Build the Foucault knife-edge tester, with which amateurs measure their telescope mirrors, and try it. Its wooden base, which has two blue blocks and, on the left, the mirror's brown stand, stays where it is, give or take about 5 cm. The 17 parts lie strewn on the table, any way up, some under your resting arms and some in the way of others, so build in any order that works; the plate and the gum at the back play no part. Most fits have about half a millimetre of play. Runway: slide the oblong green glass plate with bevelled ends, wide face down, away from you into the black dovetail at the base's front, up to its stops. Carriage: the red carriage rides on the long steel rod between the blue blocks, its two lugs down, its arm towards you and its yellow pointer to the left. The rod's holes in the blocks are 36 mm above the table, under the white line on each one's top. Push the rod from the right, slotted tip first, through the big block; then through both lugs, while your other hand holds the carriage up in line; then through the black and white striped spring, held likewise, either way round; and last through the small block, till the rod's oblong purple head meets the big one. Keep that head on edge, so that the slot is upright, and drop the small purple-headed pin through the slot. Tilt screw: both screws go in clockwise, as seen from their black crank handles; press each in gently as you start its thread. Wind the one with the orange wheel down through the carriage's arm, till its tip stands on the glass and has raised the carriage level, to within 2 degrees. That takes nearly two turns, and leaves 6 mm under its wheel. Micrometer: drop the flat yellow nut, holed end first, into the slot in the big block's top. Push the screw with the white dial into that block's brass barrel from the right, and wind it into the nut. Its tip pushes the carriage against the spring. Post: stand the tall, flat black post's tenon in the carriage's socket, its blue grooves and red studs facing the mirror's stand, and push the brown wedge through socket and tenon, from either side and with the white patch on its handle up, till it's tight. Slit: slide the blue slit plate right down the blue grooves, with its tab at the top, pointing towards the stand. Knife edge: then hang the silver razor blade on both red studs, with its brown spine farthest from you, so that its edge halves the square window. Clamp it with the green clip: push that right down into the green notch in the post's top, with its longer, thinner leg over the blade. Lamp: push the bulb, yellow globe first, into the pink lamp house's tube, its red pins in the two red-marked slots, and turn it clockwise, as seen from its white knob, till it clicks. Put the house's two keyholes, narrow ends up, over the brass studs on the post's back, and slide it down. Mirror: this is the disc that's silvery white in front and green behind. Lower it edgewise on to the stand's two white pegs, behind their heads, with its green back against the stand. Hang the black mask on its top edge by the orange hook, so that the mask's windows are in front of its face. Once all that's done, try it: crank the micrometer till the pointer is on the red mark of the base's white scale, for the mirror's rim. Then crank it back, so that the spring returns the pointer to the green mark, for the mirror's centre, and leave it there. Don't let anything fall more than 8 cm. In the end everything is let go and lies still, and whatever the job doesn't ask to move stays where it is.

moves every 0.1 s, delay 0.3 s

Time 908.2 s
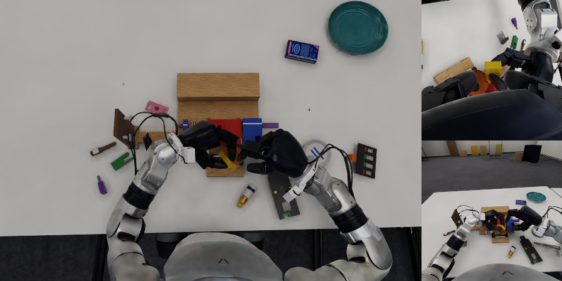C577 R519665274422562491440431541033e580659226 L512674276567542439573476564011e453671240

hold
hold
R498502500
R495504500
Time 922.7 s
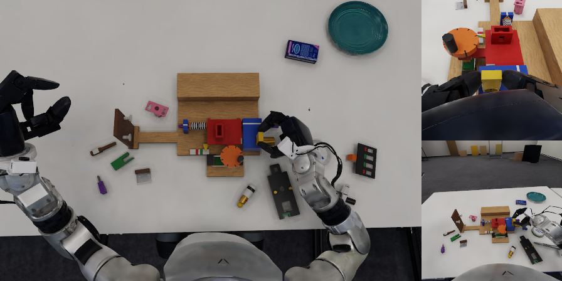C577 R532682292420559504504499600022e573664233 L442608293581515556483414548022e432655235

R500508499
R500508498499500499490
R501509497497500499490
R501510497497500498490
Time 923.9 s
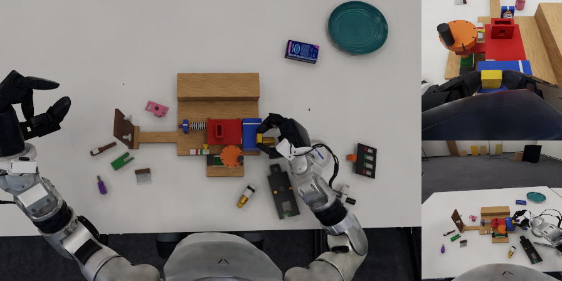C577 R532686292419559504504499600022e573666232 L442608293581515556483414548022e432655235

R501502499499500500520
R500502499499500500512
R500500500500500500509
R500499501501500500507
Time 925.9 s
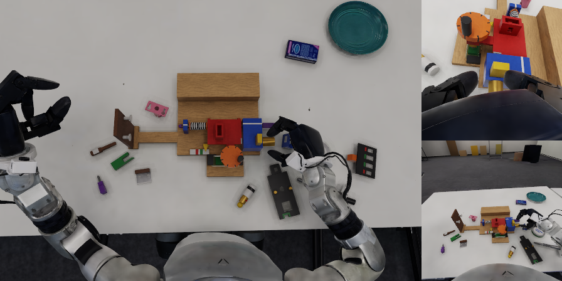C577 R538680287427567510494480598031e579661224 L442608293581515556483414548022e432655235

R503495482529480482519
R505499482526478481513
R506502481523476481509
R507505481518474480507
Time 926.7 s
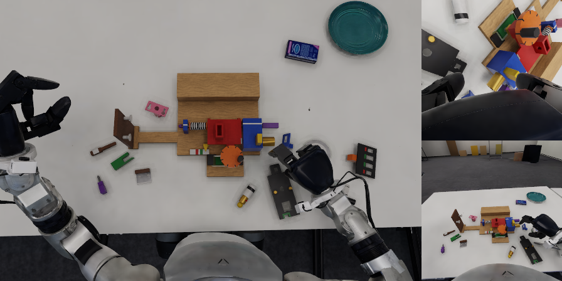C577 R542678275451583528435444552062e585651212 L442608293581515556483414548022e432655235

R512520477500472477505
R512523475497472477505
R513525474495472477505
R513528473491475479505
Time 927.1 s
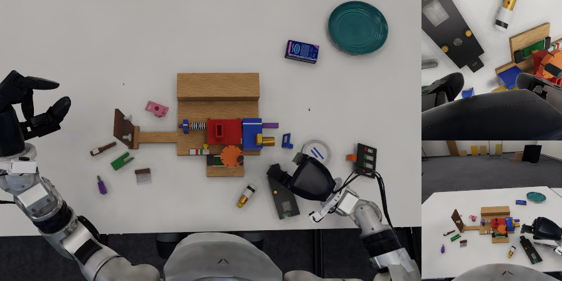C577 R543682268466591522409462517063e585647214 L442608293581515556483414548022e432655235

R513529473489477481505
R510528480490485487500
R507525488493492493500
R504516494496499497500
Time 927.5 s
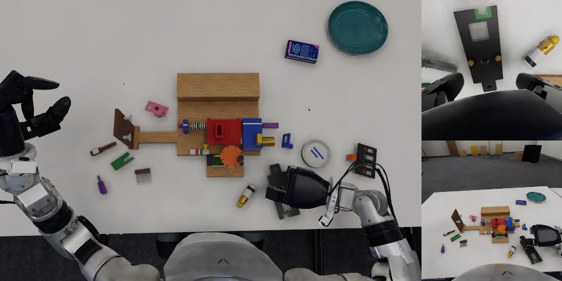C577 R546690260486599509402488485063e585647218 L442608293581515556483414548022e432655235

R503507498
R502503498
R502502498
R501502498
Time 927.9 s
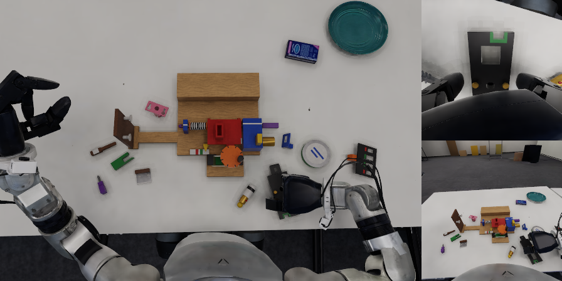C577 R548696256495600502403495474063e584650220 L442608293581515556483414548022e432655235

R501502498
hold
hold
hold
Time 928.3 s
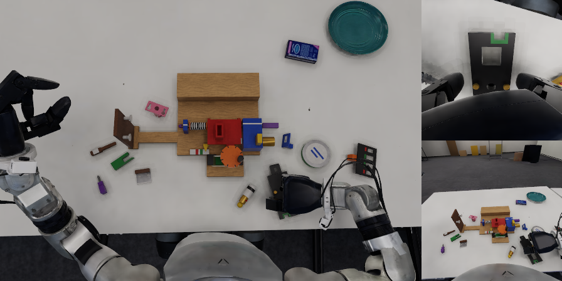C577 R548697256495600502403496475063e584650220 L442608293581515556483414548022e432655235

hold
hold
hold
R500503500
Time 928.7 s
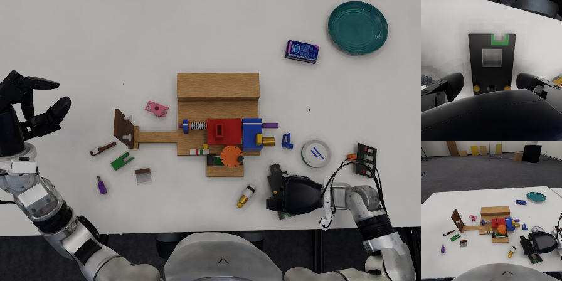C577 R549697255495600501403495476063e584650220 L442608293581515556483414548022e432655235

R499506500
R500506500
R500507500500499500500
R500508500
R500507501
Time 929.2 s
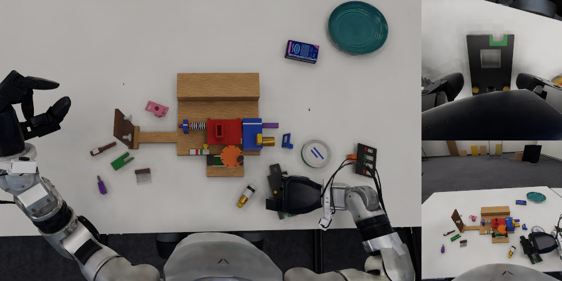C577 R548698255494600500403494477063e584651220 L442608293581515556483414548022e432655235

R501507501
R501508500
R500507500
R500505500
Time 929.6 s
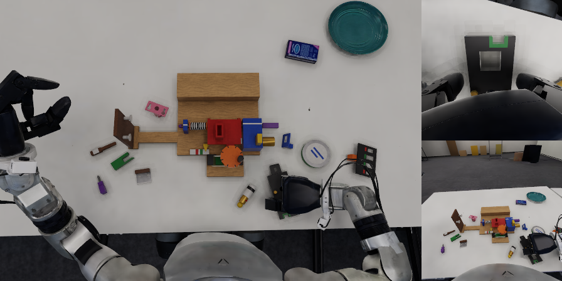C577 R548700255493600500403493476063e584652220 L442608293581515556483414548022e432655235

R500502501
hold
hold
R500501500500499499472
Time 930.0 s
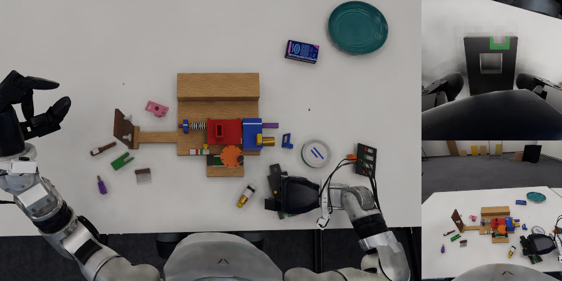C577 R548702255493600500403494476063e583653221 L442608293581515556483414548022e432655235

R500501500500499499472
R500500500500499499481
R500500501500500500490
R500500501500500500490
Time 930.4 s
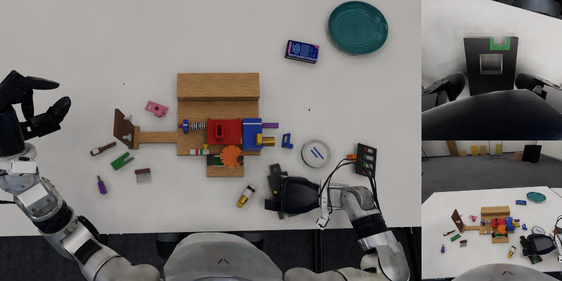C577 R548702255494600500403494476056e583653221 L442608293581515556483414548022e432655235

R500500501500500500490
hold
hold
hold
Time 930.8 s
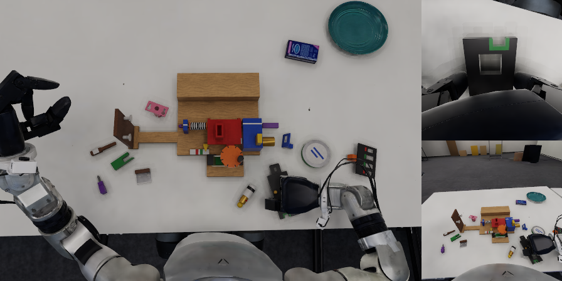C577 R548702255494600500403494476053e583653221 L442608293581515556483414548022e432655235

hold
R500489500
R500478500
R491464505503505510490
R483456512506510519490
R478458518507517527490
R475461521506520531490
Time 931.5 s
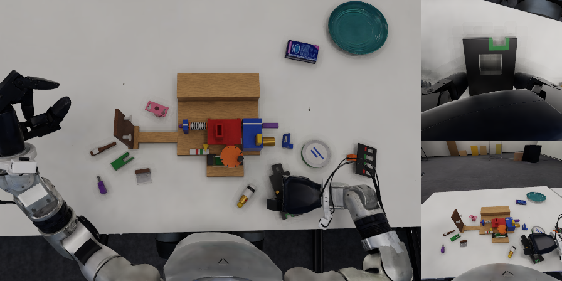C577 R549698255495600499403495476053e584651220 L442608293581515556483414548023e432655235

R476465523505522534490
R477466524503522534490
R479469523501523534490
R480470522499522534490
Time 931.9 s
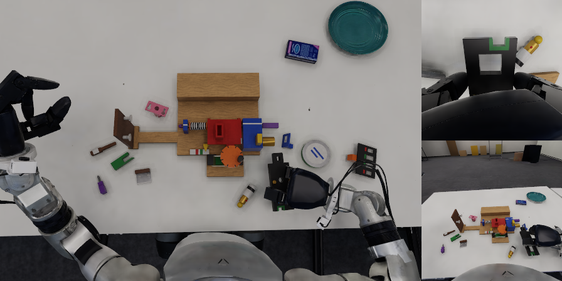C577 R542686261468594509405469494053e585649217 L442608293581515556483414548023e432655235

R482472521497522534490
R483473521495521533490
R483475521490520533490
R483476521488519533490
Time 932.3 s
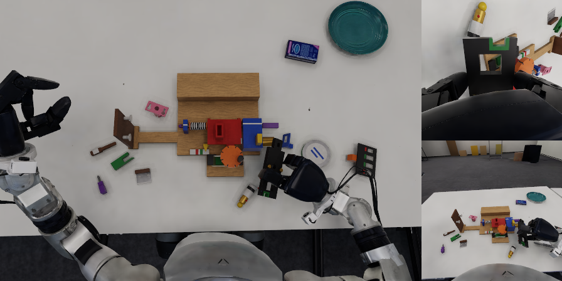C577 R535678268438576522426435518053e584654214 L442608293581515556483414548023e432655235

R483477520483516532490
R483480518480513530490
R482482518476509529490e480526508
R480482518474506528490e478525513
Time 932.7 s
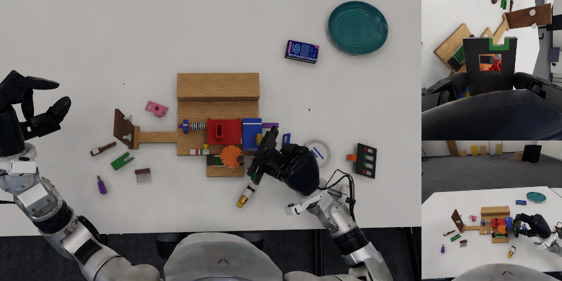C577 R529670276420550533464416540053e580663214 L442608293581515556483414548023e432655235

R481481519472502526490
R481481519471499524490
R480484518469496521490
R479486517468493519490
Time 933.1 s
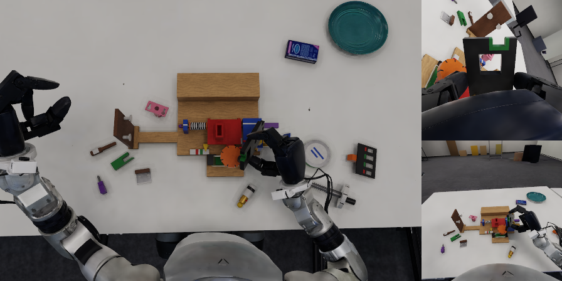C577 R522664284410528532500425566053e573672218 L442608293581515556483414548023e432655235

R480489517466491517490
R480491518465490515490
R482496517467490512490
R483498515469491511490
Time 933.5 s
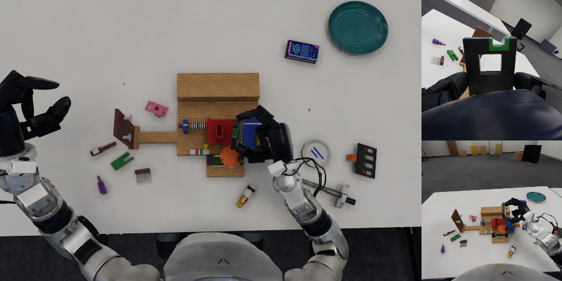C577 R515658291403513520512455589053e565674230 L442608293581515556483414548023e432655235

R489506511477494508490
R492511507484496505490
R497507503493498502490
R497499500
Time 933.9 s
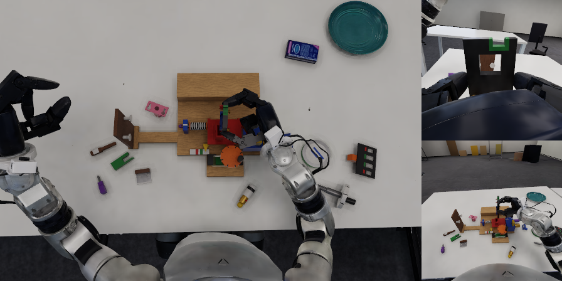C577 R508657297400502506506494600053e559671241 L442608293581515556483414548023e432655235

R497495499
R497495499
R497494499
R497494498
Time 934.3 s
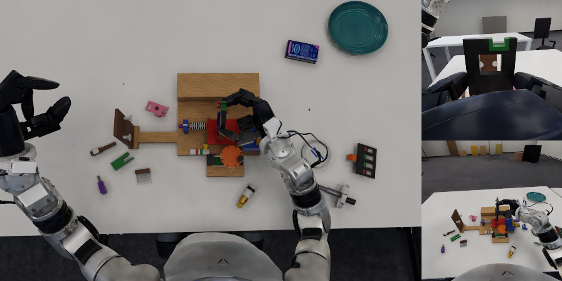C577 R508661299400500505505505600052e557670243 L442608293581515556483414548023e432655235

R497495498
R497496498
R499498499
hold
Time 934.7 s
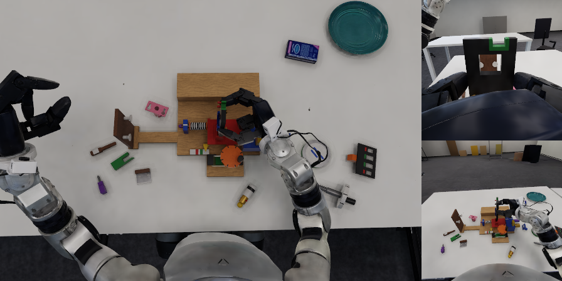C577 R507660299400500504504505600052e557670243 L442608293581515556483414548023e432655235

hold
hold
hold
R500502500
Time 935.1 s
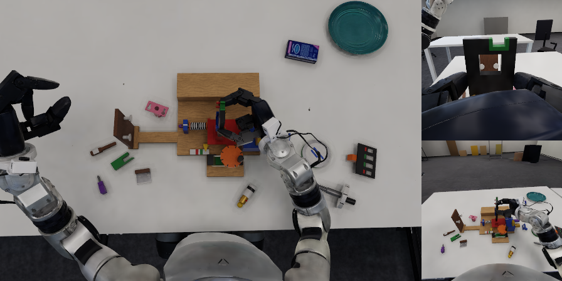C577 R507659298400499504504504600052e557670243 L442608293581515556483414548023e432655235

R500503501
R500504501
R500507501
R501508501
R501509501499500498490
R501508501
R502509502
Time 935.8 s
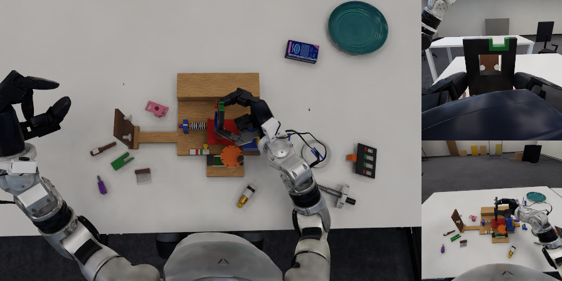C577 R506660298400498503503503600052e557670243 L442608293581515556483414548023e432655235

R502508502
R502509502
R502509501
R502509501500501498490
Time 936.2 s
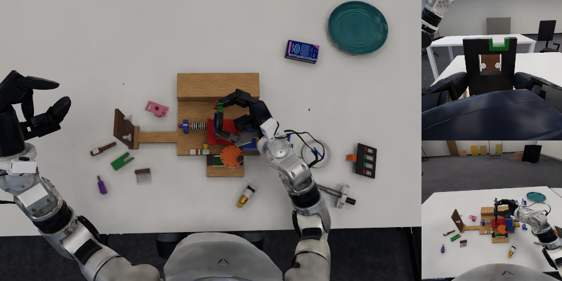C577 R506661298400499502501503600052e557670243 L442608293581515556483414548023e432655235

R502509501
R502509502
R503510502
R503512502
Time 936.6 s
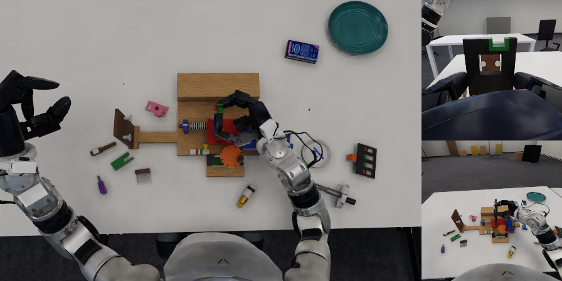C577 R506662298400499501501503600052e557671242 L442608293581515556483414548023e432655235

R503514501
R500500500500500500490
hold
hold
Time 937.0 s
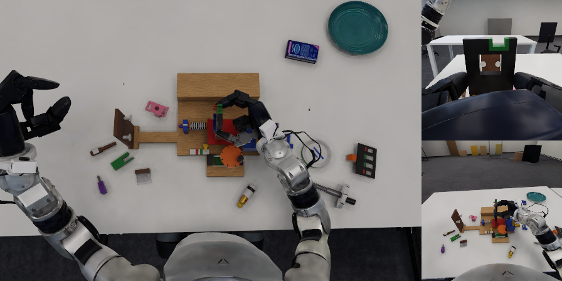C577 R506662298400498500500500600052e557671242 L442608293581515556483414548023e432655235

R501502500
R501502501
R501500501
R501499500
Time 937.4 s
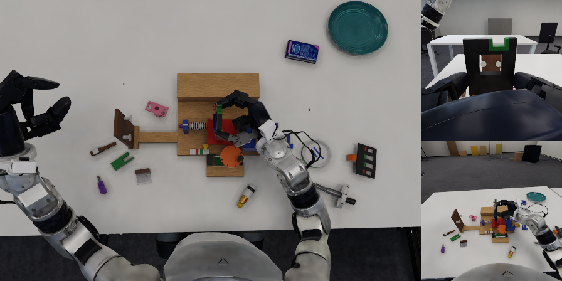C577 R505662298400498500500500600052e557671242 L442608293581515556483414548023e432655235

hold
hold
hold
hold
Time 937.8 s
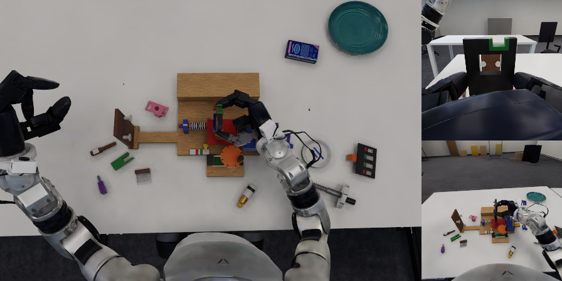C577 R506662298400498501501501600052e557671242 L442608293581515556483414548023e432655235

R502499502500501499490
R504500503498501498490
R504500502
R503500501
hold
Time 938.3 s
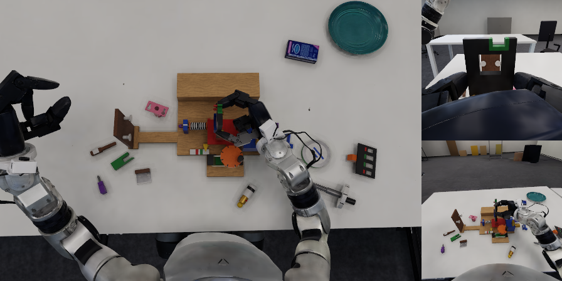C577 R506662298400499501501502600052e557671242 L442608293581515556483414548023e432655235

hold
R501499501
R501499501
hold
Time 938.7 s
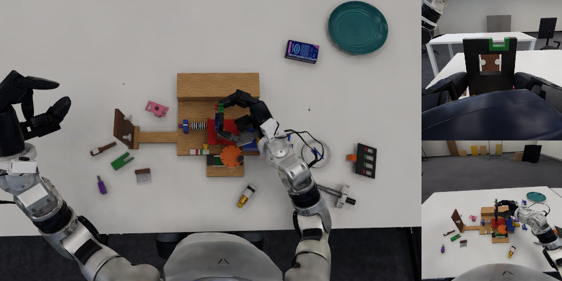C577 R507663299400500501501503600052e557670242 L442608293581515556483414548023e432655235

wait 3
R500501501
R500502501
R500503500
R500504500
R499505500
R499507499
R499508499
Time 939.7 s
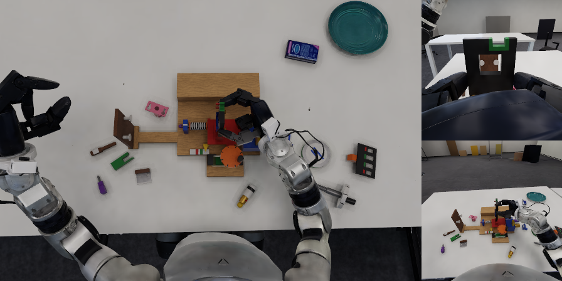C577 R507662299400500502502502600052e557670242 L442608293581515556483414548023e432655235

R500508499
R500510499
R500512499
R500514500
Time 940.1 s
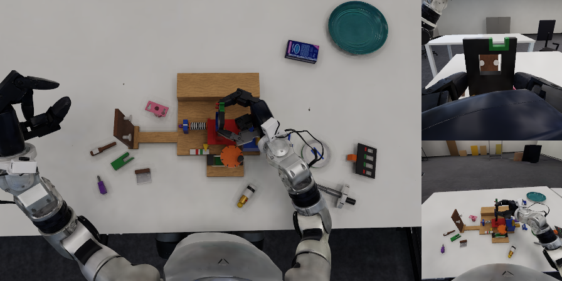C577 R507663299400499502502502600052e557670242 L442608293581515556483414548023e432655235

R500516499498501498490
R500500500500500500490
hold
R500502500
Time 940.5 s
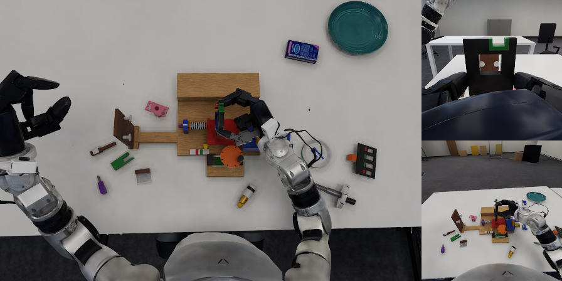C577 R507663299400497501501500600052e557671242 L442608293581515556483414548023e432655235

R500502499
R500502499
R500502499
R499501499
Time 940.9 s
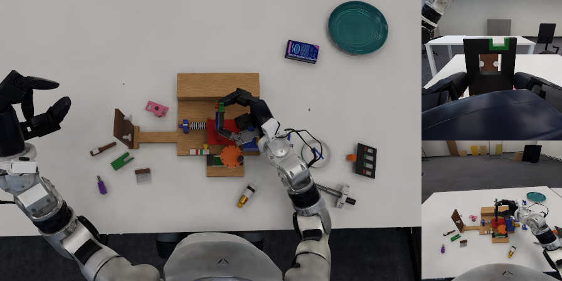C577 R507663299400498501501500600052e557671242 L442608293581515556483414548023e432655235

R499500499
hold
hold
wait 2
R499499499499500500490
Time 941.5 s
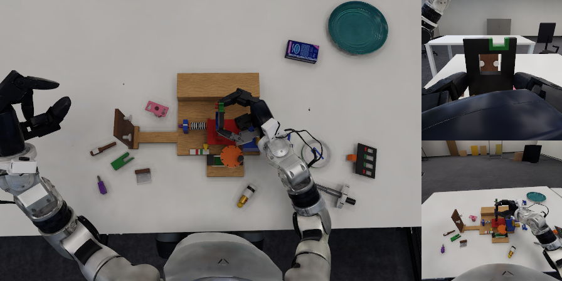C577 R507663299400498501501500600052e557671242 L442608293581515556483414548023e432655235

R499499497497500500490
R499499497
hold
hold
R500497501
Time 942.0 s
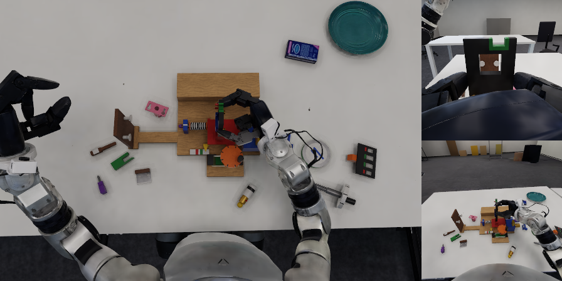C577 R507663299400498501501502600052e557671242 L442608293581515556483414548023e432655235

R500498501
R500498500
hold
hold
R500499501
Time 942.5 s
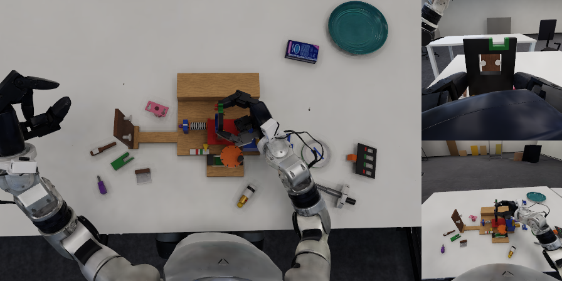C577 R506663298400499501501504600052e557671242 L442608293581515556483414548023e432655235

R500499501
hold
hold
hold
hold
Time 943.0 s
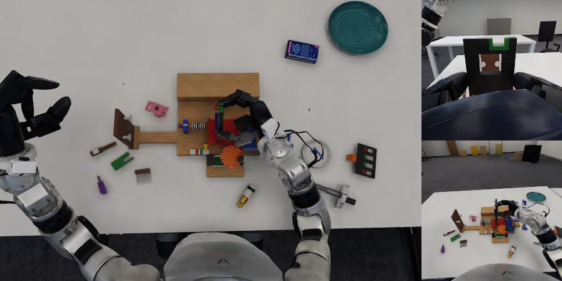C577 R506662299400498501501503600052e557671242 L442608293581515556483414548023e432655235

R500501500
R500502500
R500503500
R500505500
R500506500499501499490
R499508499
R499509499
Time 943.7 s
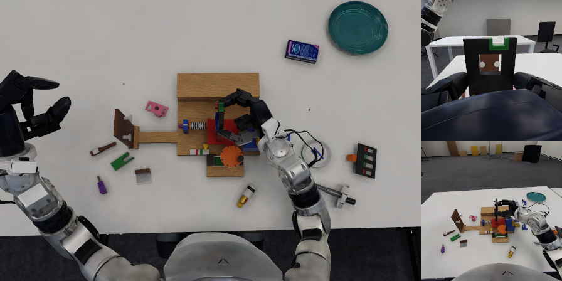C577 R507662299400498502501502600052e557671242 L442608293581515556483414548023e432655235

R500509499
R500510499
R501513499
R501515499
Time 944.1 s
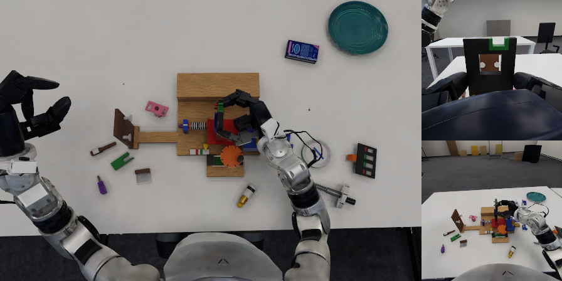C577 R506663299400497502501502600052e557671242 L442608293581515556483414548023e432655235

R500500500500500500490
R500500500500500500490
hold
hold
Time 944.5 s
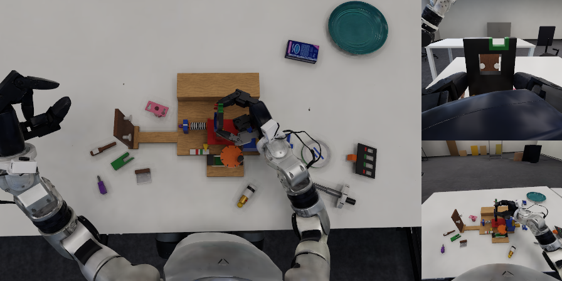C577 R506663299400495501501500600052e557672241 L442608293581515556483414548023e432655235

R501502500
R501501500
R501500500
hold
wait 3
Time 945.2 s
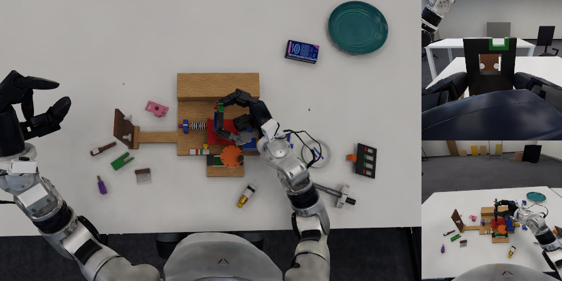C577 R506662299400495501501500600052e557672241 L442608293581515556483414548023e432655235

R501500497499500498490
R503500496497500497490
R503500497498500498490
R501499498
R500498499
hold
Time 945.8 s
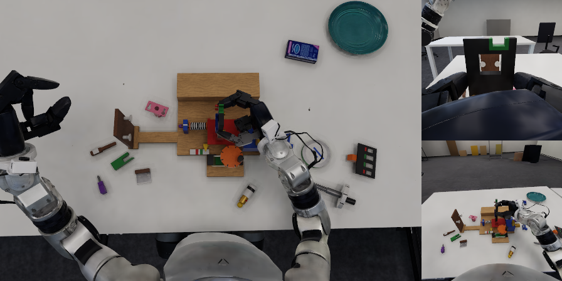C577 R507663298400498502502502600052e557671241 L442608293581515556483414548023e432655235

hold
R500501500
R500502501
R500503501
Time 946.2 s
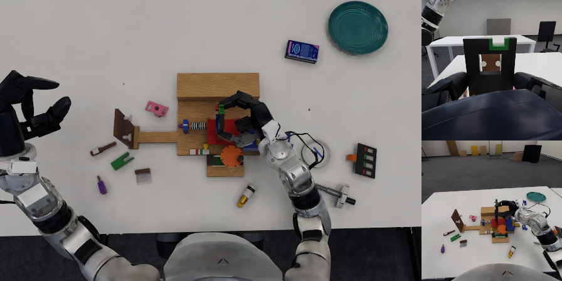C577 R507663298400498501501503600052e557671241 L442608293581515556483414548023e432655235

R500505501
R500507500
R500508500
R500508501
R500510501
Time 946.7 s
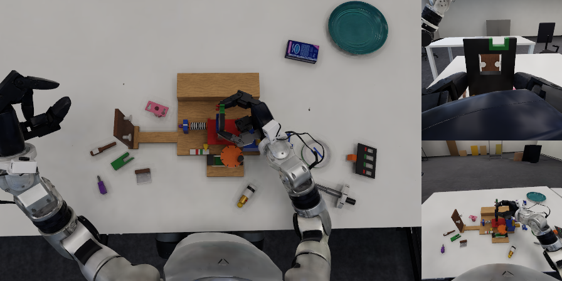C577 R507663298400497502502502600052e558671241 L442608293581515556483414548023e432655235

R500511500
R500510500
R500510500
R500510500
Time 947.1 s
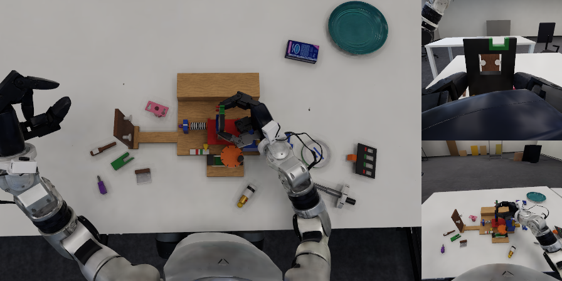C577 R507665298400497502502503600052e558672240 L442608293581515556483414548023e432655235

R500511500
R500511500
R499508500
R499505500
